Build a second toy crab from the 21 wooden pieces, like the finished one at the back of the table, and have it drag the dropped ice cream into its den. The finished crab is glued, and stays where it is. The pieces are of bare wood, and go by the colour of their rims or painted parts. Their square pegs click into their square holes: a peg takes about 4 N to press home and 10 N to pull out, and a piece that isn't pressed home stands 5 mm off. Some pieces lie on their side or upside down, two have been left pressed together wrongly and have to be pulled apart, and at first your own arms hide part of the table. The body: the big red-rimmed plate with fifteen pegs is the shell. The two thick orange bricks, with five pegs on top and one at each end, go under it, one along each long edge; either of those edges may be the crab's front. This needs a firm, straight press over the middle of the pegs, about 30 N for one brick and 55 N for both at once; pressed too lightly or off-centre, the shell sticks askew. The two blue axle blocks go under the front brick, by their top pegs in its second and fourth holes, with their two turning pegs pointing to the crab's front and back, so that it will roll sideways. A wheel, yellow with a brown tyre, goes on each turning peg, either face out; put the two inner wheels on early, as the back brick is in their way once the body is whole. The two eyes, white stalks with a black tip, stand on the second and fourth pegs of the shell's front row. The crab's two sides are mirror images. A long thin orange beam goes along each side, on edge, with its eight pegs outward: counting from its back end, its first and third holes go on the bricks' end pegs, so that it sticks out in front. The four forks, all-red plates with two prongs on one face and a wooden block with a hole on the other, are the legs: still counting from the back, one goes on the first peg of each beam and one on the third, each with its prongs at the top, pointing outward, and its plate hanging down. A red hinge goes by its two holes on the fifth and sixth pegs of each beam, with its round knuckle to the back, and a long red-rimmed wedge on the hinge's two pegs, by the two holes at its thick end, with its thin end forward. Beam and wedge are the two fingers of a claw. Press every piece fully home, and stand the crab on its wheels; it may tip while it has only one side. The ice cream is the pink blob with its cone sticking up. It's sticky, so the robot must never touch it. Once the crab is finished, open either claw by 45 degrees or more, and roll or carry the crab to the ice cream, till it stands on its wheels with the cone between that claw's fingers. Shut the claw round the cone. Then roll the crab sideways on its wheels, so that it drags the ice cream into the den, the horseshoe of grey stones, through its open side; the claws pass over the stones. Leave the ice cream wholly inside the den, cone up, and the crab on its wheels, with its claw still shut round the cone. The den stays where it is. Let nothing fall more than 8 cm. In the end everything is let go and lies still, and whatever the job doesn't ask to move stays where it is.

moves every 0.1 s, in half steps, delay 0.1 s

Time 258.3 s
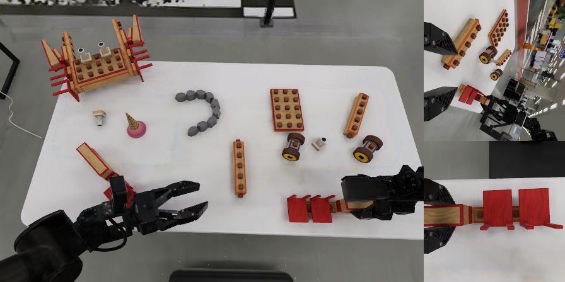C567 R596673277496600500500500600031e646572222 L496657282592524531538466414051e396586215

R501510488
R500502496
R500496504500500500490
R500496504502500500515
R500498502502500500515
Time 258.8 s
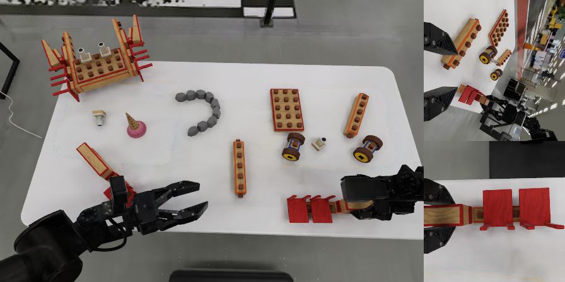C567 R596673277496600500500500600031e645572222 L496657282592524531538466414051e396586215

R500498500500500500514
R500498500500500500506
hold
hold
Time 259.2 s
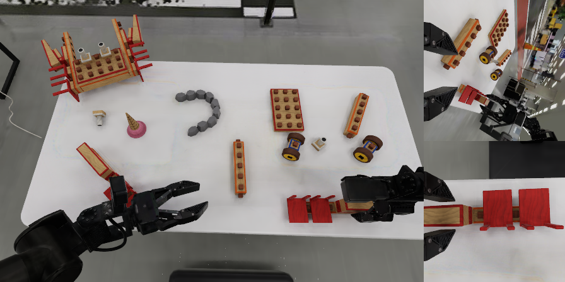C567 R596673277496600500500500600045e646572222 L496657282592524531538466414051e396586215

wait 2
R502464502
R504432502
R501448508
R499482506
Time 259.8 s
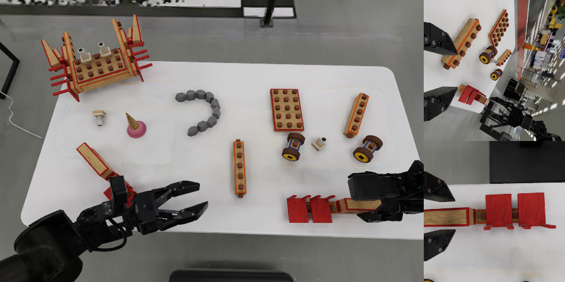C567 R596665277496600500501500600045e647569220 L496657282592524531538466414051e396586215

hold
hold
hold
R504494513502512498500
R509488527504522497500
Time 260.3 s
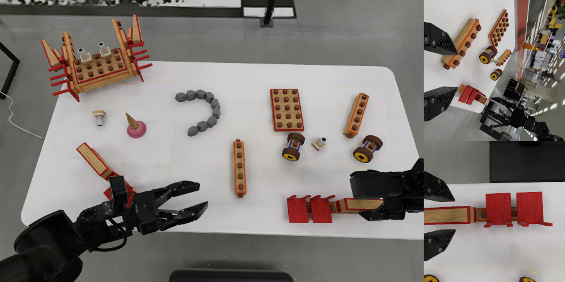C567 R596664277496600501502499600045e647569221 L496657282592524531538466414051e396586215

R507490541506530499500
R510494548508536497500
R512498550510538497500
R510502548510538499500
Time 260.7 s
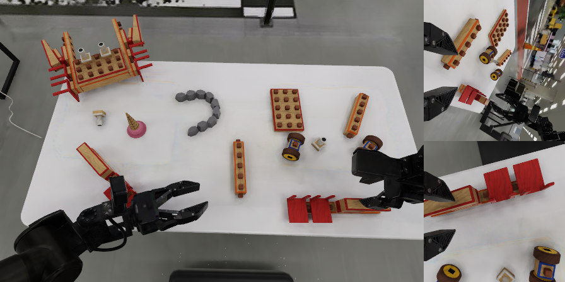C567 R599662285500600506525494597045e644571225 L496657282592524531538466414051e396586215

R512504548508540499500
R510504548508538501500
R508506547510538501500
R510508546510540501500
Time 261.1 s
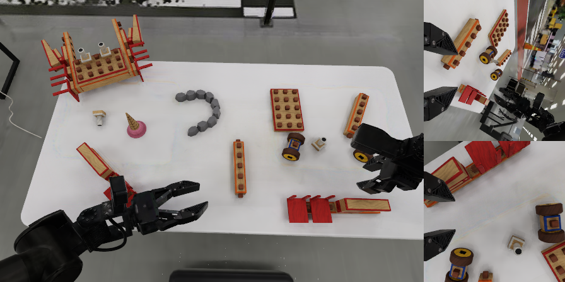C567 R602663295504599513551487585045e641577230 L496657282592524531538466414051e396586215

R506508545510538503500
R510506548512538503500
R516502552512540503506
R514504552511540505506
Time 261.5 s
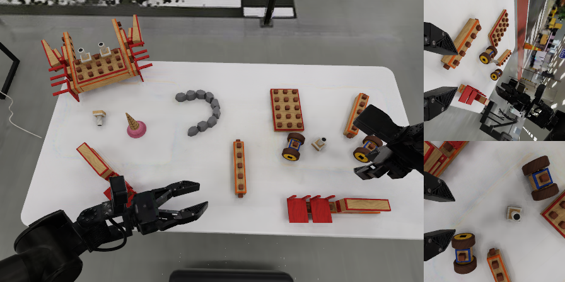C567 R604665305507598520572481567045e636583235 L496657282592524531538466414051e396586215

R514506548511540505506
R513510544511540507500
R511510544511538507500
R511510544511538507500e487512506
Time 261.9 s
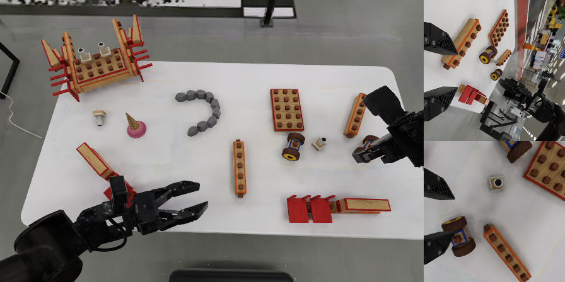C567 R608665315511596526588478543051e632588237 L496657282592524531538466414051e396586215

R508510545513538510500e495500505
R519510545513538506500
R517512542513538508500
R509512543513538510500
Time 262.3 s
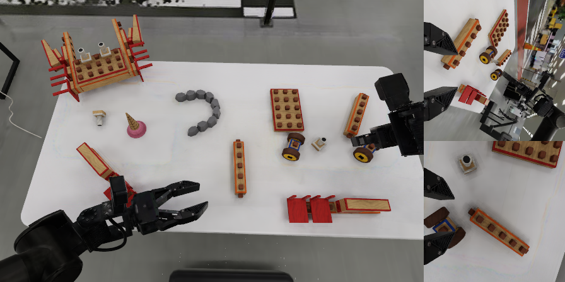C567 R611667325514593533597480515051e629591238 L496657282592524531538466414051e396586215

R513510544513536510500
R509510543515536512500e490514501
R513510544515536510500e490516499
R513512540513534510500
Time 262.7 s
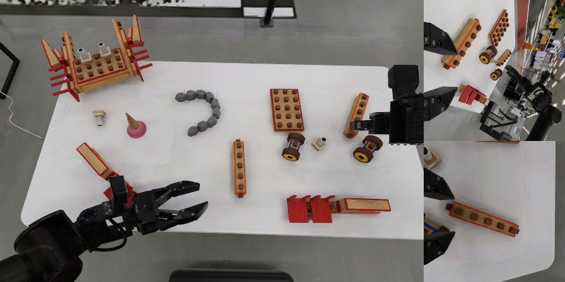C567 R614668335517591539598487487051e627595238 L496657282592524531538466414051e396586215

R505510523507520507500
R506506519507518505500
R507504525509520505500
R505508523507518505500
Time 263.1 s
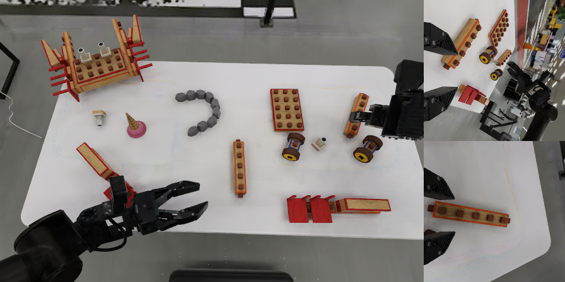C567 R615669341520589542595493470051e624597239 L496657282592524531538466414051e396586215

R506506517505516505500
R504506515505512505500
R502508512504510502500
R503510510504510502500
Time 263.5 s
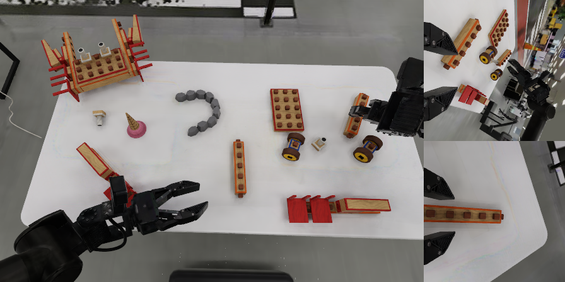C567 R617670344522587544592497460051e622599239 L496657282592524531538466414051e396586215

R502510512503510504500
R505508511504510502500
R501504506502506500500
hold
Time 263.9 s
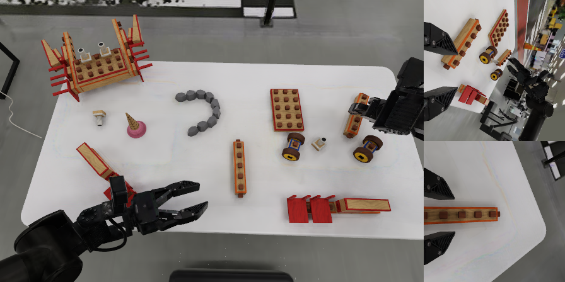C567 R617671347523586545589500454051e621600240 L496657282592524531538466414051e396586215

hold
hold
R505522509
R510538517
R506534513
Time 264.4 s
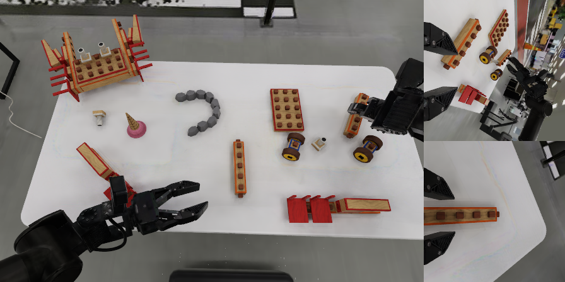C567 R618674348523586545589500454051e619601241 L496657282592524531538466414051e396586215

R506526513
R504524513
R505522511
R503516508
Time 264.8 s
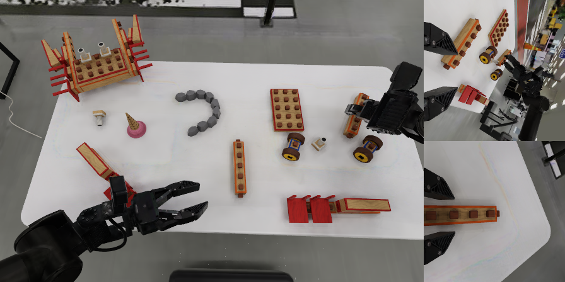C567 R619679351523586544589500454051e616600244 L496657282592524531538466414051e396586215

R503514508
R503514506
R501514506
R503512506
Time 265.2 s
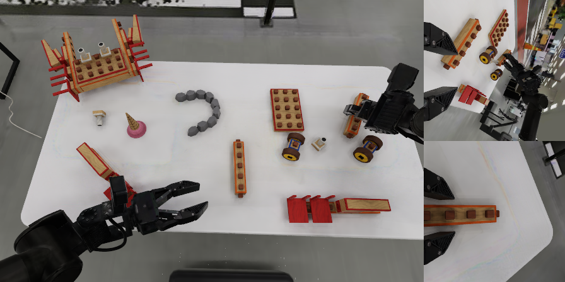C567 R620682352523586544589500454051e614600246 L496657282592524531538466414051e396586215

R501510506
R500504504500500502460
R498502502502500502460
R498500500500500500460
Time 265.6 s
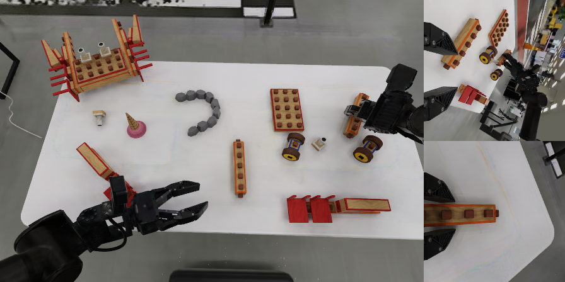C567 R621684353523586545589500454037e613599247 L496657282592524531538466414051e396586215

R500500498500500500470
R498500500500500500470
R498500500500500500470
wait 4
R473468487500496500490
R447438471500490500490
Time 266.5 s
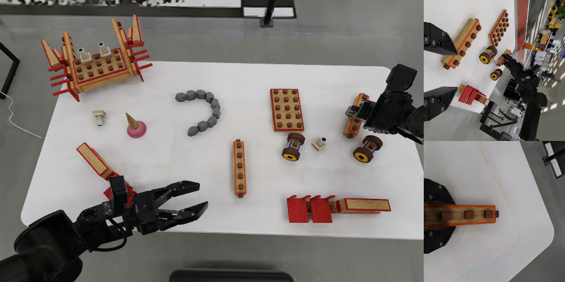C567 R620683352523587544589500454031e614600246 L496657282592524531538466414051e396586215

R437438472502488502490
R441458470500490502490
R441468468500490500490
R460476479500492500490
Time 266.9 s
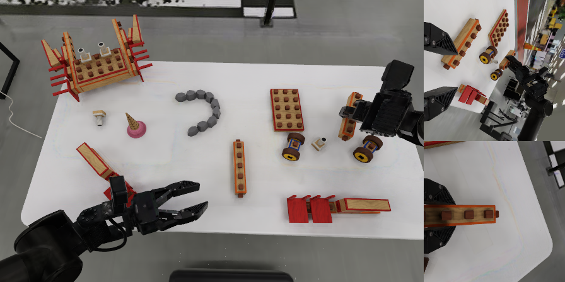C567 R607672346520587545592500460031e618602240 L496657282592524531538466414051e396586215

R459484477500492500490
R451484472500492500490
R436486466500490502490
R459488477500494500490
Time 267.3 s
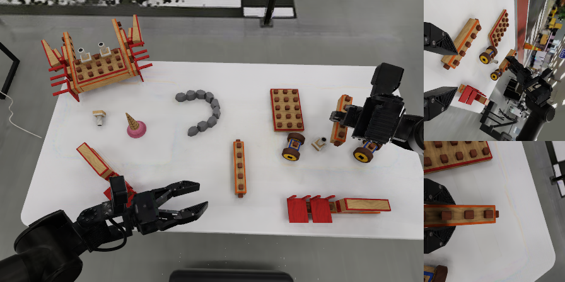C567 R597669340517587546594500466031e619604237 L496657282592524531538466414051e396586215

R457492476500492500490
R445494471500490500490
R432496465500490500490e486524482
R451500474500492500490e487520488
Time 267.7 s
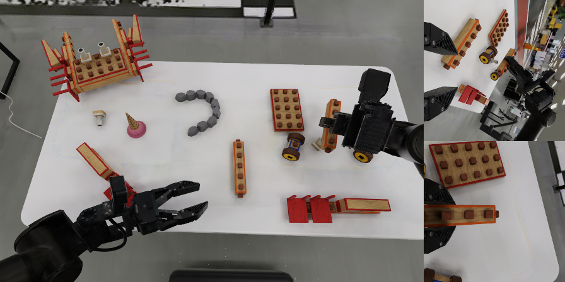C567 R587667335515587547596500471031e619607234 L496657282592524531538466414051e396586215

R453498476500492502490
R451496474500492500490
R432496465500490500490
R451500474500492500490
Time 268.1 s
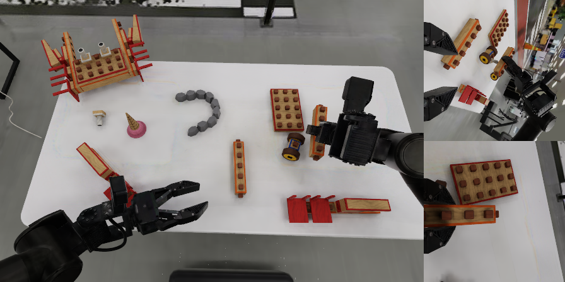C567 R576667329512587547597500476031e616610232 L496657282592524531538466414051e396586215

R449500473500490502490
R445498471500490500490
R430500463500488500490
R451502474500492500490
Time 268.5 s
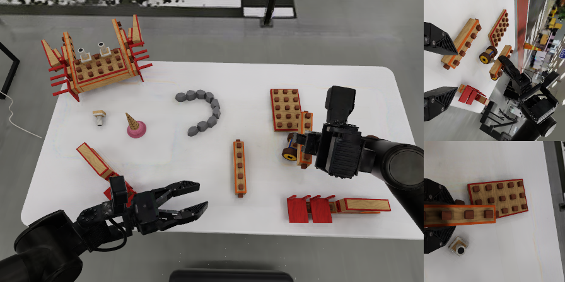C567 R565666323508587548599500483031e614613231 L496657282592524531538466414051e396586215

R453504474502492500490
R445504471502492500490
R430506461500490500490e486508500
R453504474500492500490e494502503
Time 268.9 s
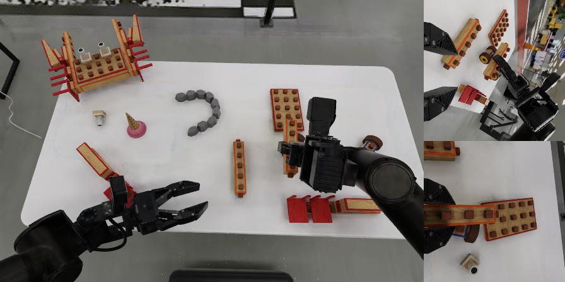C567 R554667317505587549599500488031e610616229 L496657282592524531538466414051e396586215

R457516476500492498490
R454528478502492498490
R447534469500490500490
R459528475500494500490
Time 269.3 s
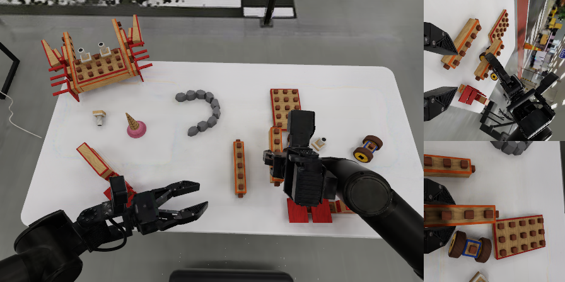C567 R545671313503587550600500494031e607618229 L496657282592524531538466414051e396586215

R477514487
R485518492500496500490
R491522495
R489526491
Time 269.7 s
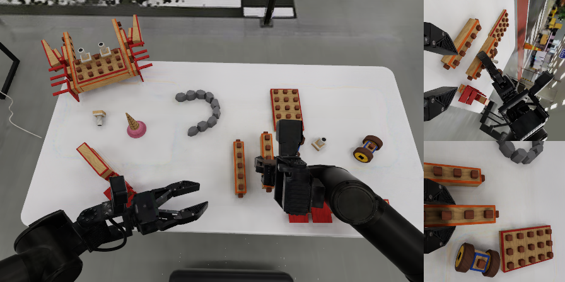C567 R540674310501586550600500497031e605620228 L496657282592524531538466414051e396586215

R489520493
R491516495
R492514497500498500490e501498504
R495514495e501498504
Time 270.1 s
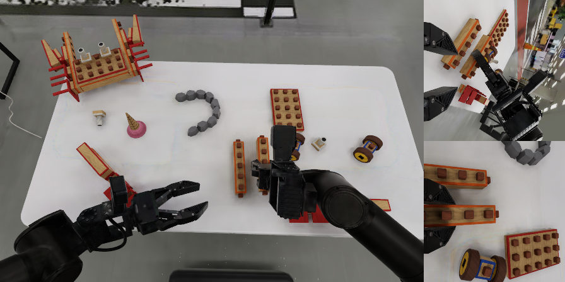C567 R538678309501587550600500497031e604621227 L496657282592524531538466414051e396586215

R496514498
R496512498
R496508498
hold
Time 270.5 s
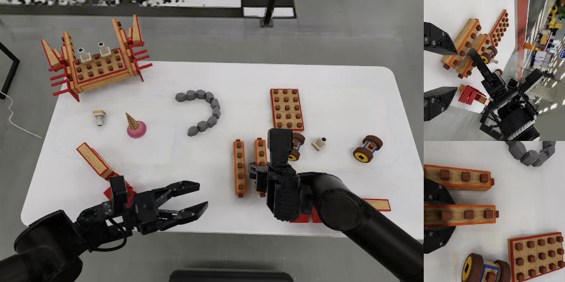C567 R537680308501587550600500498031e604621227 L496657282592524531538466414051e396586215

hold
hold
R502506502500496500490
R502512502
R508514503500496498490
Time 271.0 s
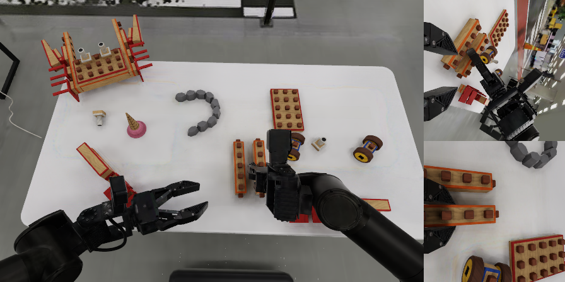C567 R536681308500587550600501499031e604621227 L496657282592524531538466414051e396586215

R504512500
R506512503
R504508502
R502502500
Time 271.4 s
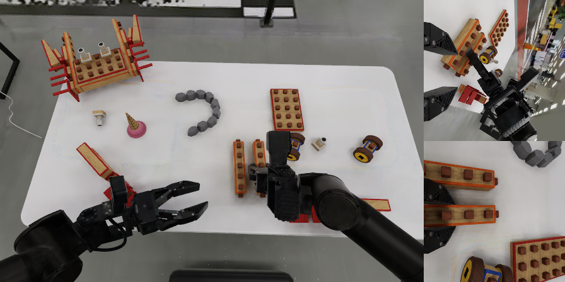C567 R537683308499587550600500501031e604620227 L496657282592524531538466414051e396586215

hold
hold
R502500500500500498515
R502500500500500498515
R500500500500500500514
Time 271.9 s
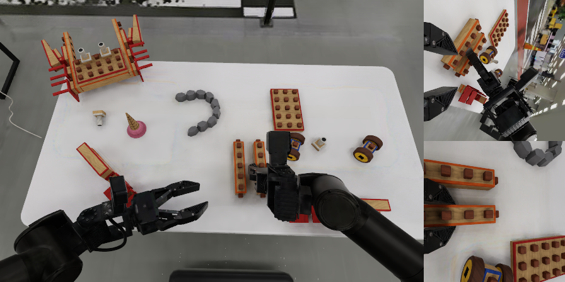C567 R537684308500587550600500501036e604620227 L496657282592524531538466414051e396586215

R502500500500500500506
hold
hold
hold
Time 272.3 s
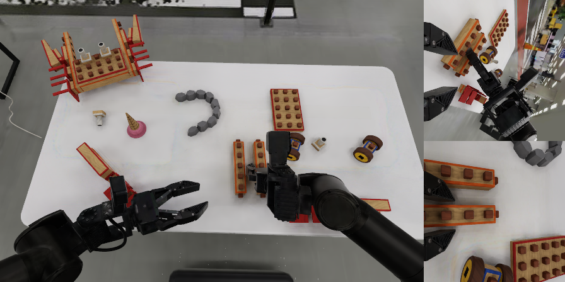C567 R537684308500587550600500501045e604620227 L496657282592524531538466414051e396586215

hold
R499484492
R500468482
R499458478
R499458476
R498476486
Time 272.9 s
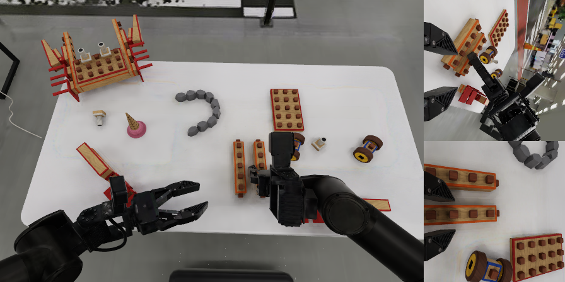C567 R537677305500587550600499501045e606620226 L496657282592524531538466414051e396586215

R499494496
hold
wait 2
R505478509500500500505
R510456517500500500505
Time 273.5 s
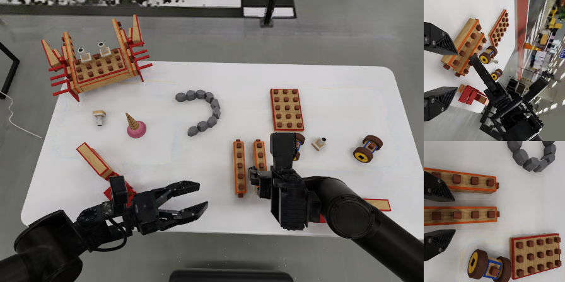C567 R537675303500587550600500501045e607620226 L496657282592524531538466414051e396586215

R520460547502502500514
R528482564502502500512
R535494571502502500509
R526494548
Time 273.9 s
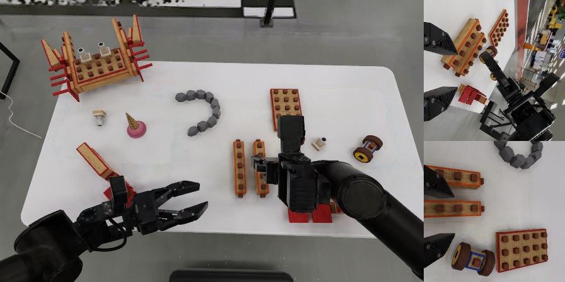C567 R541670312500587550600500501058e607617231 L496657282592524531538466414051e396586215

R526492548500502500526
R527494556500500500525
R535490571502502500519
R524492547500502498507
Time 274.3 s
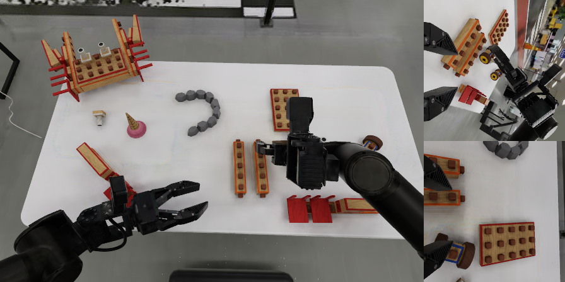C567 R547669323499587550600500501080e608613236 L496657282592524531538466414051e396586215

R526494550
R523498557
R536498569
R523500545
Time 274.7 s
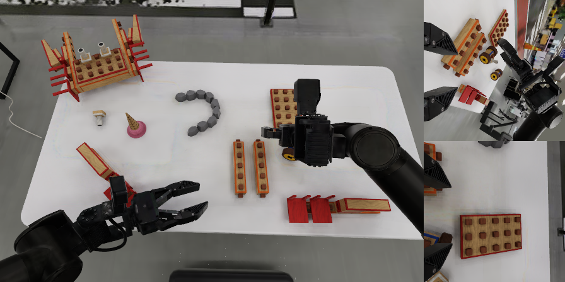C567 R552669334500587550600500500084e607609242 L496657282592524531538466414051e396586215

R521504545500500500517
R524512553500500500517
R536512567500502498513
R521508543500500498505
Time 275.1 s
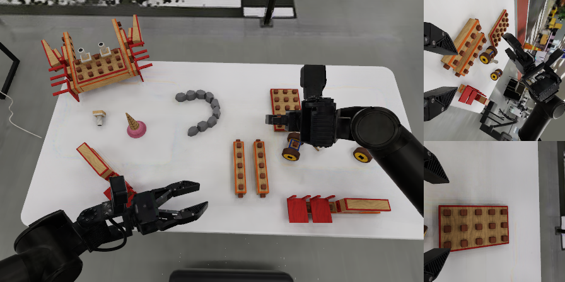C567 R557670344500587550600500500098e605605248 L496657282592524531538466414051e396586215

R518512536
R514520534
R518518534
R513514528
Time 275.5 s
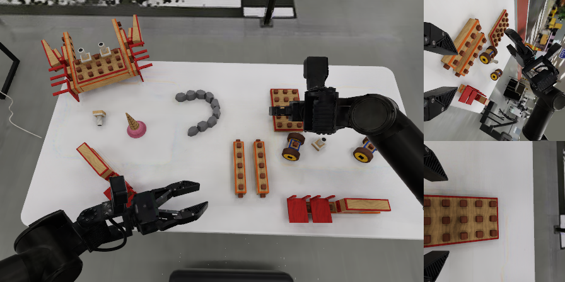C567 R561673352500587550600500500100e602601252 L496657282592524531538466414051e396586215

R509510523
R506506515
R501508506
R500514502
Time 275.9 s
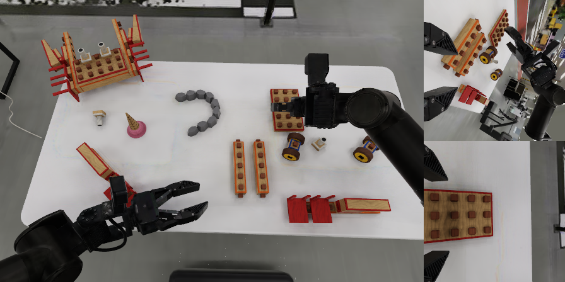C567 R563675356500587550600500500100e600599255 L496657282592524531538466414051e396586215

R498518500
R498518500
R498516500
R498514498
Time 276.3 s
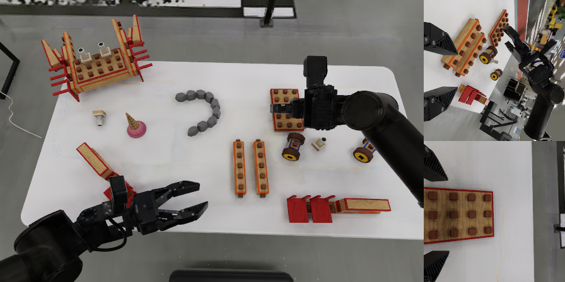C567 R563678356500586550600500500100e599599255 L496657282592524531538466414051e396586215

R498510498
R496504500
hold
hold
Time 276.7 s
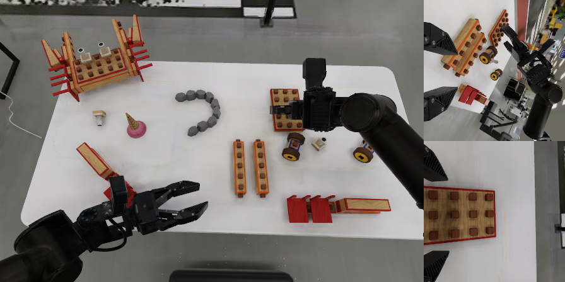C567 R563680356501587550600500500100e598600255 L496657282592524531538466414051e396586215

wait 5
R499512508
R498522514502502502500
R499518508
R501516506
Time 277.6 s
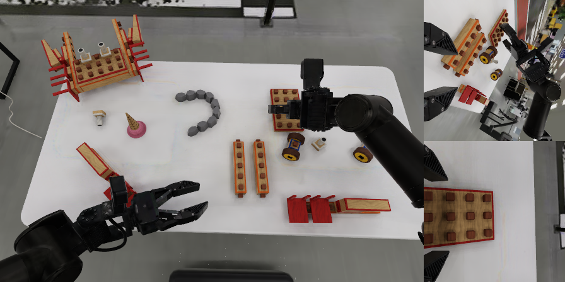C567 R563682358500586551600500499100e596600256 L496657282592524531538466414051e396586215

R499518508
R499516508
R501512506
R501512506
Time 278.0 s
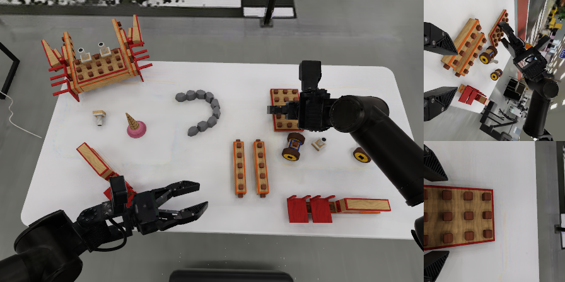C567 R563685359500586551600501499100e593599257 L496657282592524531538466414051e396586215

R499512508
R499514508
R501508504
R502504500500500498460
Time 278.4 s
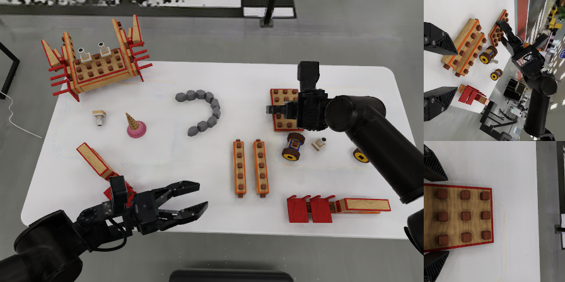C567 R563688361500586551600501499100e591598258 L496657282592524531538466414051e396586215

R500500500500500500460
R498500500500500500460
R500500500500500500460
R500500500500500500460
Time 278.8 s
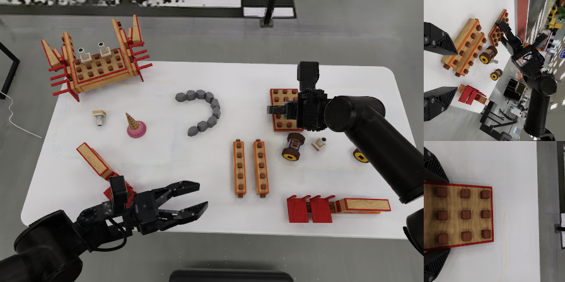C567 R563688361501586551600500499095e591598258 L496657282592524531538466414051e396586215

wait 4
R500474500 L479500522
R500446500 L458500543
R500450504 L463500542
R491454495 L463498542
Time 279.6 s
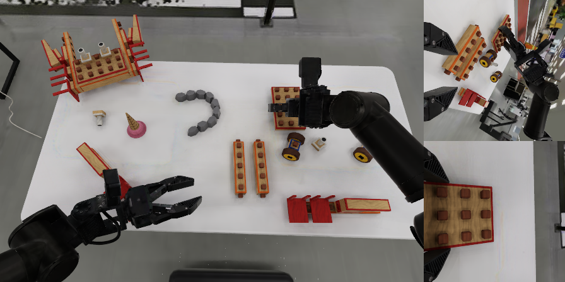C567 R563682360501586551600499499095e593598258 L491657286592524531538466414051e396586216

R484450482 L456498547
R478440479 L446498562
R486456486 L462500544
R475478471 L469500536
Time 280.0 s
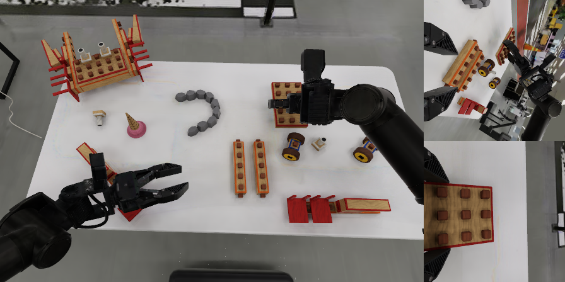C567 R560672357501586551600499499095e598599256 L483657294592524531538466414051e397586218

R464490451 L467498534
R451494439 L463496540
R467496460 L474498531
R469494460 L490498517
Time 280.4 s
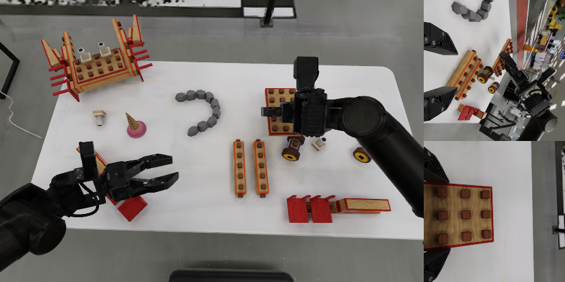C567 R553670348501586551600499499095e600604251 L477657300592524531538466414051e398587220

R464490451 L497498506
R451492441
R465496459
R465494457
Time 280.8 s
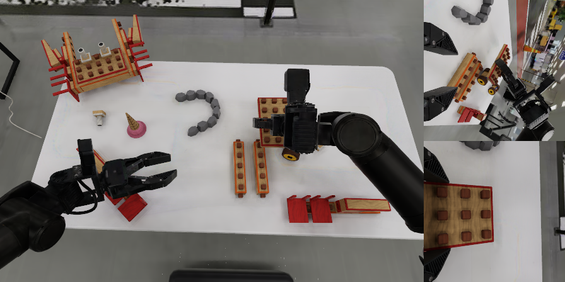C567 R546669339501586551600499499095e601609246 L476657301592524531538466414051e398587220

R462490449
R451492439500496502490
R463496459
R465496457
